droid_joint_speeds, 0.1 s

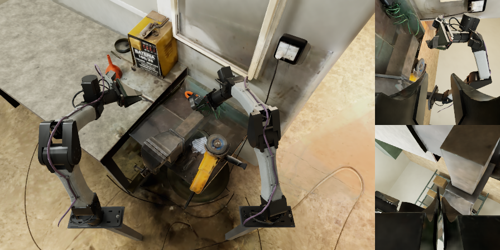R joints 16 140 122 -54 -38 68, 466 -75 195, 8 66 -75, -70 -50 -52, 4. L joints 1 111 72 17 59 -62, 464 188 292, 50 -84 -20, -4 -25 97, 33. Camera -148 -18 1065, 51 -1 -86, 0 -100 0

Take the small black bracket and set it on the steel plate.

[0.27, 0.17, -0.01, 1.10, -0.41, 1.00, 1.00, -0.18, 0.79, 0.33, 2.20, -0.27, -1.54, 0.64]
